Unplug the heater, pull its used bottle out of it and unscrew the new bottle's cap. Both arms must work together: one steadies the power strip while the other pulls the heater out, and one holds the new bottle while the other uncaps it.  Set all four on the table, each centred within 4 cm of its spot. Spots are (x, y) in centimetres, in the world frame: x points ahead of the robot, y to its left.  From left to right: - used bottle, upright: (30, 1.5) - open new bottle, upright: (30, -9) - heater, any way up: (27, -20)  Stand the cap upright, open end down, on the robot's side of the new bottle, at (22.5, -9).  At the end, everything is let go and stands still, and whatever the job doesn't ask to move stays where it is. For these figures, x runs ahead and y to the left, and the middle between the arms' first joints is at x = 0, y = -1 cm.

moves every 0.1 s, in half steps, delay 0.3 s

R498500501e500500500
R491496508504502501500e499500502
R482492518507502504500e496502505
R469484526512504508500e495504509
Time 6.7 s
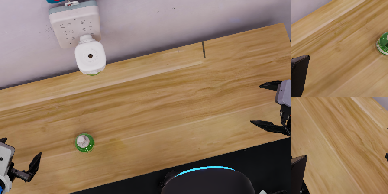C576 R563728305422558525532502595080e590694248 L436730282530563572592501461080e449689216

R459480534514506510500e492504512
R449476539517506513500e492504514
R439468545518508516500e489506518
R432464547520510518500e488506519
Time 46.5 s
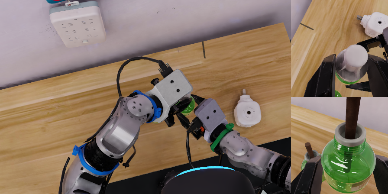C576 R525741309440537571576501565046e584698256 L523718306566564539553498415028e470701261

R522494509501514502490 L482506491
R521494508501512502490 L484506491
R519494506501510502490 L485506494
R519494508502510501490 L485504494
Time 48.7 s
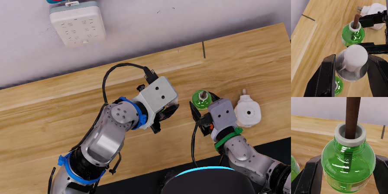C576 R535747312460537584590502543046e581702252 L517719303566565539553497415028e465701258

R510544503499510496490
R508536502499506496490
R502530499
R501524498
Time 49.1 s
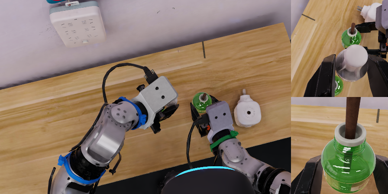C576 R536755313467539586594501535046e576706252 L517719303566565539553497415028e465701258

R499520498
R499520498
R497520497
R496520499
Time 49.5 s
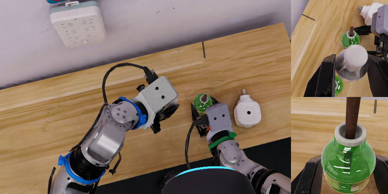C576 R537759313469540586594500533046e572708251 L517719303566565539553497415028e465701258

R496512499
R496506499
R494504498
R494504498
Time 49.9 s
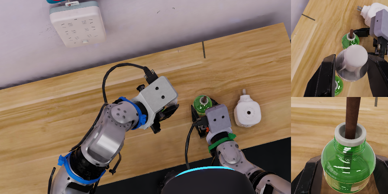C576 R537762313469539587594500533046e569709251 L517719303566565539553497415028e465701258

R493504496
R491504495
R493504496
R495504496
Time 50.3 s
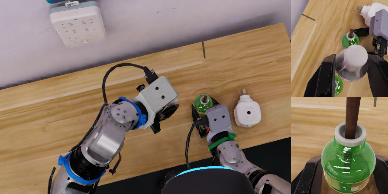C576 R538762314469539587594500533046e569709251 L517719303566565539553497415028e465701258

R497504497
R497502497
R499502498
hold
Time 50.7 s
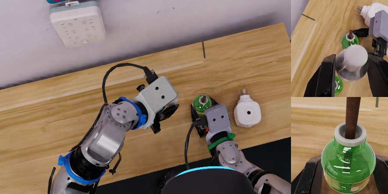C576 R537762314469539587594500534046e568709251 L517719303566565539553497415028e465701258

hold
hold
R502502499498502499527
R502502499498502499527
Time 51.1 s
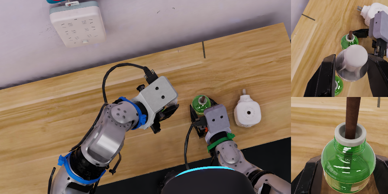C576 R537762313468539586594500534046e568709251 L517719303566565539553497415028e465701258

R500500500500502500519
hold
hold
hold
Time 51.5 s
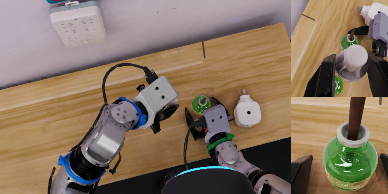C576 R536762313468540586594500535071e568709251 L517719303566565539553497415028e465701258

hold
R505486489
R509476476
R504466466
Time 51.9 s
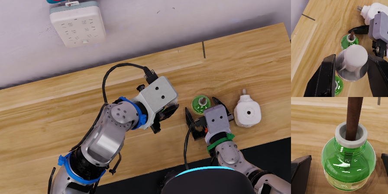C576 R537762313469540586594500534071e570709251 L517719303566565539553497415028e465701258

R498464464
R508460467 L506508495
R515456469 L509516490
R527450472 L519528485
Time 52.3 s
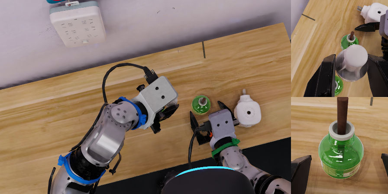C576 R540758308470540586594499533071e576706248 L517719303566565539553497415028e465701257

R534446477 L527534481
R546448484 L533544474
R556450494 L536550471
R543462502 L529538479
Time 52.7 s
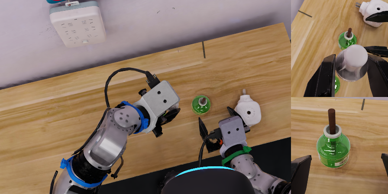C576 R546750303469540586594498534071e585700245 L519723301566565538553496415028e466703255

R546464507 L531538480
R557468511 L534546477
R557472511 L531542478
R550476515 L535546481
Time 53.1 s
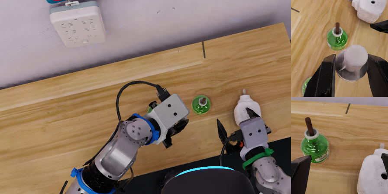C576 R554744302468541586594499535071e592692244 L524731297565565539554497416028e469706249

R554480516 L539556480
R550484515 L535550481
R540486512 L534552485
R535486510 L537560486
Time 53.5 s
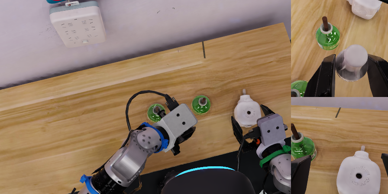C576 R564741303468541586594500535071e595687243 L529740294565565539554497416028e472708246

R531488509 L533552487
R522492509 L526550489
R515494506 L524546490
R513494506 L524542490
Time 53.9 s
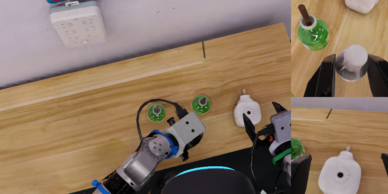C576 R569739304468541586594501535071e596685243 L534750292564566539554497416028e476710244

R511494505 L519536491
R511494505 L517528492
R511494505 L514524494
R507496504 L512514495
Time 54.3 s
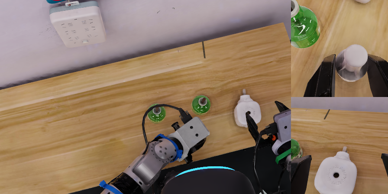C576 R569739304468540586594501535071e597684243 L536758291564566539554498416028e479710244

R505498504 L512510495
L512510495
L512512493
L512510493
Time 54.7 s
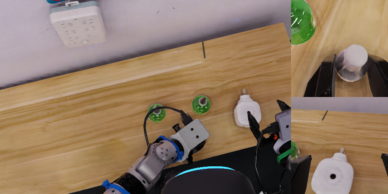C576 R570738305469540586594500534071e597684243 L536762291564566539554498416028e481710245

L512508495
L512508495
L512506495
L510500495
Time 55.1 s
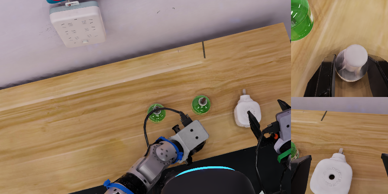C576 R570738305469540586594500534071e597684243 L537764291564566539554498416028e482710245

L510500495
L510500493
L509500492
L509500492
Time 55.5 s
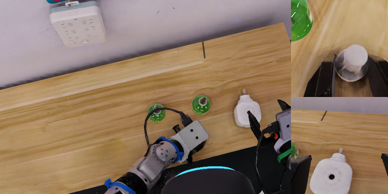C576 R570738305469540586594500534071e597684243 L537765291565565540554498416028e483710246

L509500492
L508500494
L506500495
L503500497
L503500497
hold
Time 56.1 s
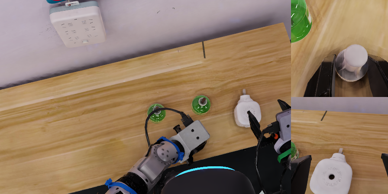C576 R571738305469540586594500534071e597684243 L537765291564565540554498416028e483710246

hold
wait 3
L500500500500498500524
L500500500502498501524
L498500501502498501518
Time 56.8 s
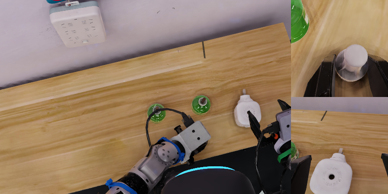C576 R571738305469540586594500534071e597684243 L538765291565565539553498416028e483710246

L495500503
hold
hold
hold
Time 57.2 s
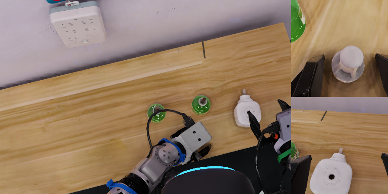C576 R571738305469540586594500534071e597684243 L538765290565565539554497416051e483710245

L494490498
L491478495
L490468493
L493464494
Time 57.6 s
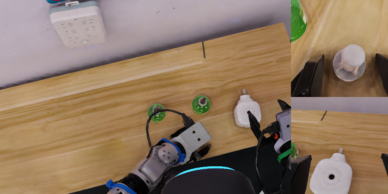C576 R571738305469540586594500534071e597684243 L538765290565565540554498416051e482710245

L494460492
L492454491
L489442488
L485432487
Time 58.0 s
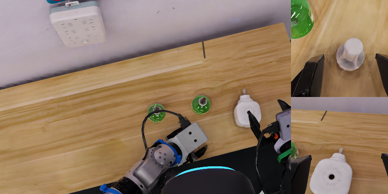C576 R571738305469540586594500534071e597684243 L535760289564565541554499416051e478710242

L483416487
L481406486
L478398483
L475396480
